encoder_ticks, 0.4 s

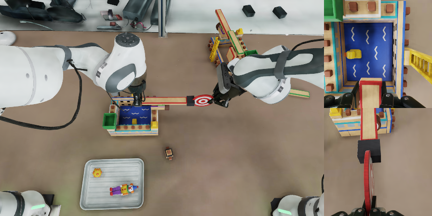R joints -11 11 40 -139 48 153 -103, 442 -213 135, 1 50 -87, 100 -1 0, 5. L joints -58 23 14 -113 -8 134 -131, 435 99 137, -1 -1 -100, 100 3 -1, 32. Camera 11 -1 904, 45 0 -89, 2 -100 1
1927,2169,2499,471,2592,3792,876,5,1384,2308,2203,763,1958,3575,558,32

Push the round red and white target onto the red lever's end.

1935,2158,2488,469,2530,3788,933,0,1384,2310,2202,767,1959,3577,558,0
